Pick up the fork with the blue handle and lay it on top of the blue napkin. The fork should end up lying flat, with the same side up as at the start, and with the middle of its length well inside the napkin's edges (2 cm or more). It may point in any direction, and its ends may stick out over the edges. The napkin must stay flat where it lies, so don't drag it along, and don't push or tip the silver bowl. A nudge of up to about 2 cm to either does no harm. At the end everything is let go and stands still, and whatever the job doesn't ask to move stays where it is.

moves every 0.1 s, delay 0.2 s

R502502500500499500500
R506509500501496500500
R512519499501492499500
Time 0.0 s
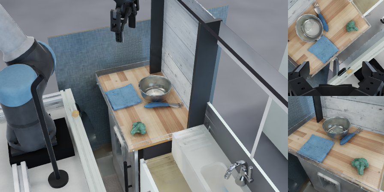C541 R485628466500600499464500407085

R519533498502486499500
R524547497503481498500
R528560497503475497500
R530571496504471496500
R529579495504467495500
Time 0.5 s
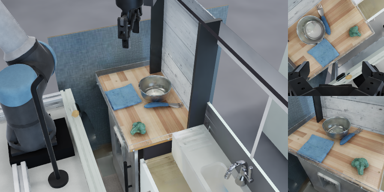C541 R489634465502600501473501404085

R525585495503464494500
R520588495503462494500
R513589495502460493500
R506587496502460492500
R500583497502461492500
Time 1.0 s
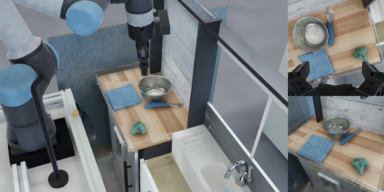C541 R498657464507600506508505400085

R494576498501462492500
R489568500501465492500
R486559501500468492500
R485549501500472493500
R486539501500478494500
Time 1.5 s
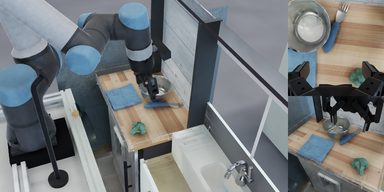C541 R499681463512599511547504412085

R488528501500484496500
R491519501500490498500
R493511501500494499500
R495507501500497500500
R496504501
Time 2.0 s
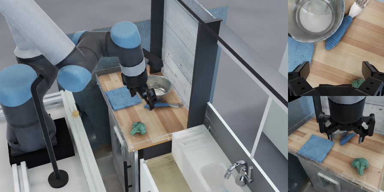C541 R496691463516598514565500424085

R497503501
R497503501
R498502500
R498502500
hold
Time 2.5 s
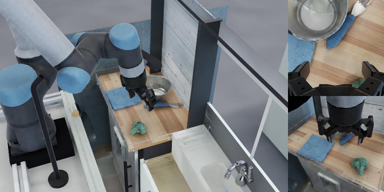C541 R495692463516598514566500425085

hold
hold
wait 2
R501500501500500500460
R502501501499500500460
R502501502499500500460
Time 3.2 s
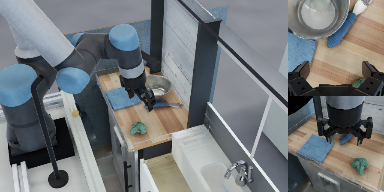C541 R495693463515598514566500425085

R503501502
R503502502499499501465
R503502502499499501479
R503502502499499501493
R503502502
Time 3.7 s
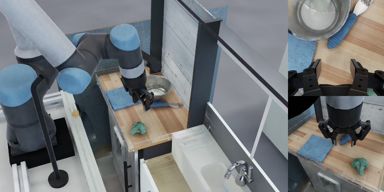C541 R495693464515598513567500425046

R503501502
R504501502
R504501502
R504502502499500501500
R504502502
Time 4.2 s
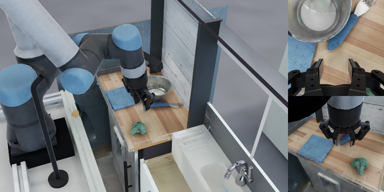C541 R496694464514598513567500426041

R504502503
R503502503
R503501502499499500500
R503501502
R503501502
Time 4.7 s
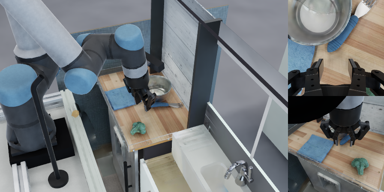C541 R496695465513598512567501426041

R503502502
R503502502499499501500
R503502502
R503502502
R503502502
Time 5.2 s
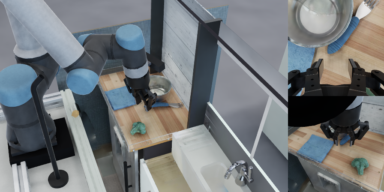C541 R497696466512599512568500426041

R503502502
R503502502
R503502502499500500500
R503502502
R503502502
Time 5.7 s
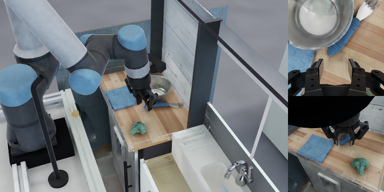C541 R497696466512599511568501427041

R503502502499500501500
R503502502
R503502502
R503502502
R503503502499499501500
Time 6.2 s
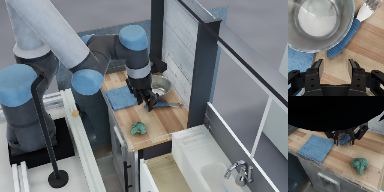C541 R498697467511599511568500427041

R503502502
R503502501
R503502501
R503502501
R503502502
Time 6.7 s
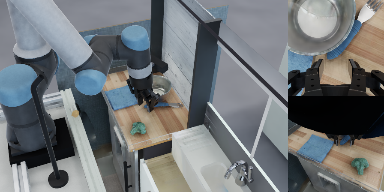C541 R499698467510599510569501427041

R503502502
R503502502
R502502502
R503502502
R503503502
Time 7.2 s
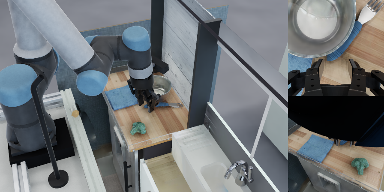C541 R499699468510599510569501427041

R503503502
R503502501
R502502501
R503501500
R503500499
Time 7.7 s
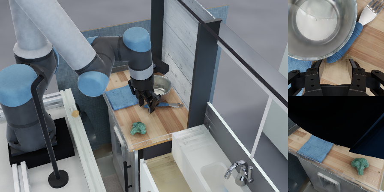C541 R499700468510599510569501427041

R503500499
R503500498
R503500497
R503499496
R503499496
R503499496
R502499496
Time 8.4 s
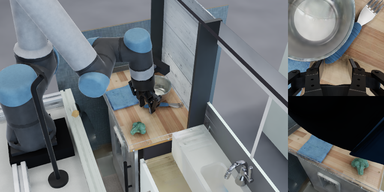C541 R500700467510599510569501427041

R502499496
R502499496
R502499496
R502499496
R502499496
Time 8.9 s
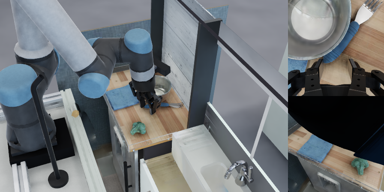C541 R500700466510599510569500427041

R502499496
R502499496
R502499496
R502499496
R502499495
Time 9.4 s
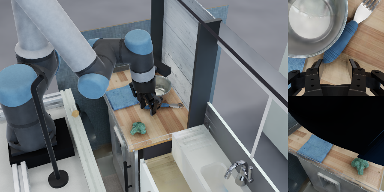C541 R501700465510599510569500427041

R502499496
R502499496
R502499496
R502499496
R502499496
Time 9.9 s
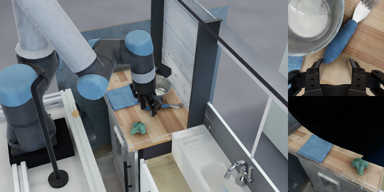C541 R501700464510599510569500427041

R502499496
R502499496
R502499496
R502499496
R503499496
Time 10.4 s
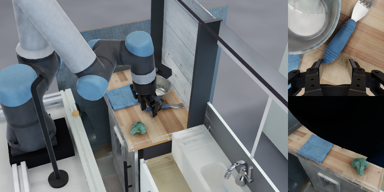C541 R501700463510599510569500427041

R503499496
R503499496
R503499496
R502499496
R502499496
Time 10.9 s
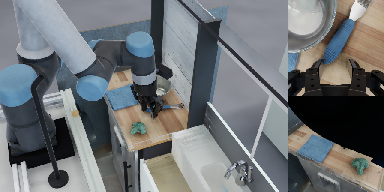C541 R502700462510599510569500427041

R502499496
R503499497
R503499497
R503499497
R503500496
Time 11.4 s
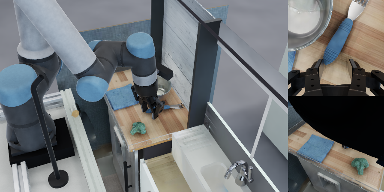C541 R502700461510599510569500427041

R503500496
R503500496
R503500496
R503500496
R502499497
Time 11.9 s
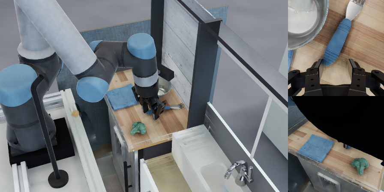C541 R503700459510599510569500427041

R503499497
R503499497
R503499497
R503500496
R503500496
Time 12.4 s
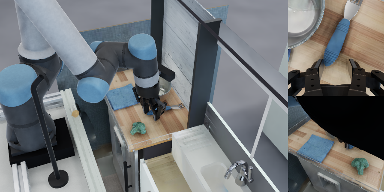C541 R504700459510599510569500427041

R503500496
R503500496
R503500497
R503499497
R503499497
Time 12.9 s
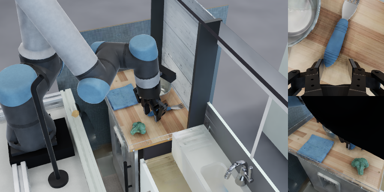C541 R504700458510599510569500427041

R503499497
R503500497
R503500497
R503500496
R503500496
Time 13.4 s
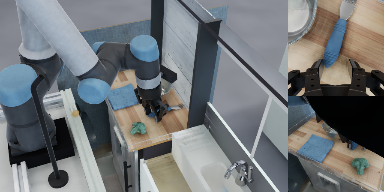C541 R505700457510599510569500427041

R503499497
R503499497
R503499497
R503500497
R504500497
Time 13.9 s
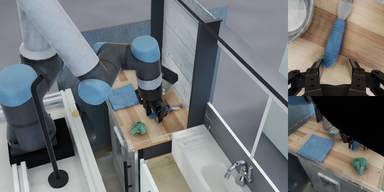C541 R506700456510599510569500427041

R504500497
R504500497
R504500497
R503500497
R503499497
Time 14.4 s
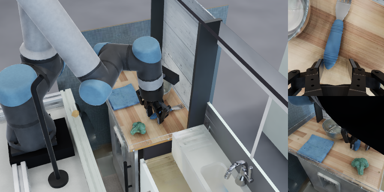C541 R507700455510599510569500427041

R503499497
R503499497
R504499497
R504500497
R504500497
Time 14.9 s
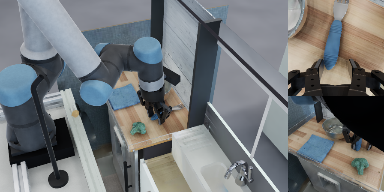C541 R507700454510599510569500427041

R504500497
R503500497
R502500498
R502500498
hold
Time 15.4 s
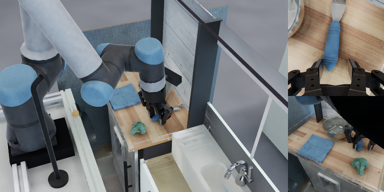C541 R508700453510599510569500427041

hold
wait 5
R503499506500502499500
R506499511501505499500
R509498516501507498500
R509498515501507498500
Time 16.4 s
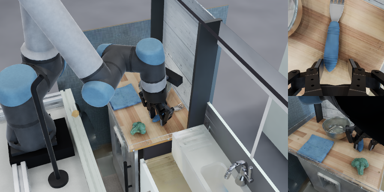C541 R509700453510599510568500427041

R511498516501508498500
R513498516501509498500
R511498513501507498500
R509499511501505499500
R507499508501503499500
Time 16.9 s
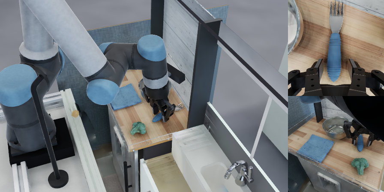C541 R512700457512599510563500422041

R504499505501502499460
R503499503500501499460
R502499502500500499460
hold
R501500501500500500468
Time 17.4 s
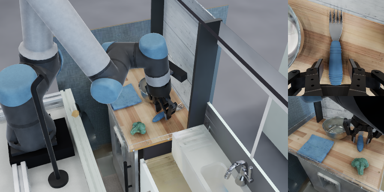C541 R513699459513599511560500420037

R500498500500500500479
R499498500500500500479
R499498500500500500479
hold
hold
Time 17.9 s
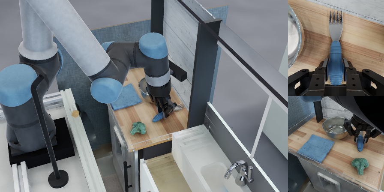C541 R513699459514599511560500420021

hold
hold
R494493500
R488487500
R487475500
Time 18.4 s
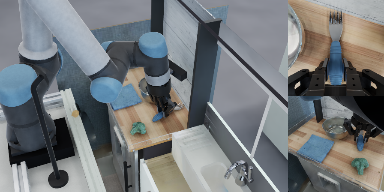C541 R513699459514598510560500420021

R487465500
R489457500
R490452500
R494462500
R496473500
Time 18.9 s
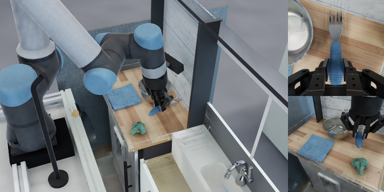C541 R510691460514598510560500420021

R498485500
R500492500
R500497500
hold
hold
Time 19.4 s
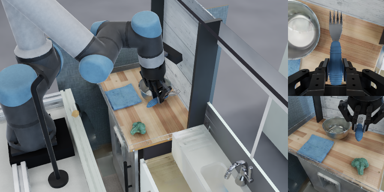C541 R509683460514599510560500420021

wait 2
R494500505500496500490
R477500518500486500490
R453500535500473500490
R428502549500460500490
R411505556500451500490
R408508554500450500490
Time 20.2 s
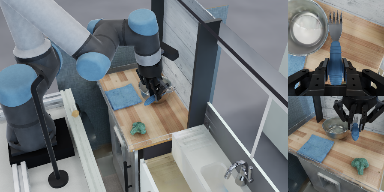C541 R503682465512598512570500429021

R421509543500458500490
R444508529500471500490
R465506517500482501490
R480504509500490501490
R489503505500495501490
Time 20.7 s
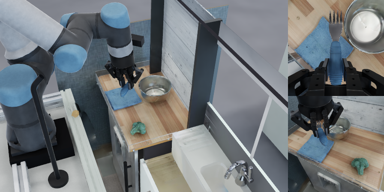C541 R482683478507598516593499463021

R494503502
R496502501
R497502501
R498501501
hold
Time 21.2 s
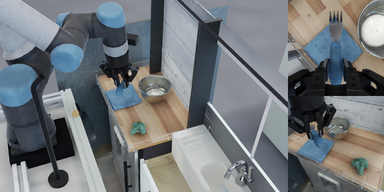C541 R478684479505599516595500469021

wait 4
R501506499
R501512499
R501518499
R501522499
R500524500
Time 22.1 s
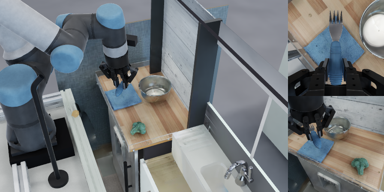C541 R478686480505599516595500469021

R500524500
R500525500
R500523500
R500519500
R500515500
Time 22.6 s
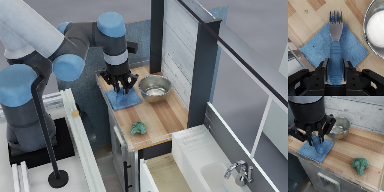C541 R478692480505599516595500469021

R500510500500500500525
R500507500500500500525
R500504500500500500525
R500502500500500500525
R500501500500500500523
